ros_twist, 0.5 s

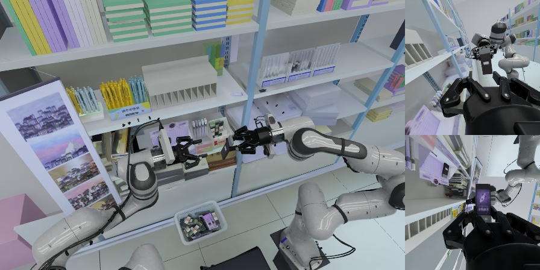R 296 -79 266, 22 96 -19, -97 21 -7, 44. L 334 28 250, 0 -100 -8, -95 3 -31, 65. Camera -306 287 1011, 66 -27 -70, -38 -93 0

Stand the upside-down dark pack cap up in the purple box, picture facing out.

right_twist: {linear: {x: 0.086, y: 0.038, z: -0.063}, angular: {x: -0.37, y: 0.26, z: -0.55}}
right_gripper: {position: 0.004}
left_twist: {linear: {x: 0.040, y: 0.110, z: -0.016}, angular: {x: 0.24, y: -0.66, z: 0.16}}
left_gripper: {position: 0.064}
